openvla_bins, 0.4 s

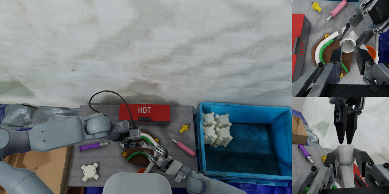R -10 235 1196, -79 -54 29, 53 -84 -11, 31. L -28 223 1181, 54 37 76, 8 87 -49, 23. Camera 1555, 2 -49 -87

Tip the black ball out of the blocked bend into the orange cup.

128 128 128 128 128 128 0 116 120 111 128 128 128 160
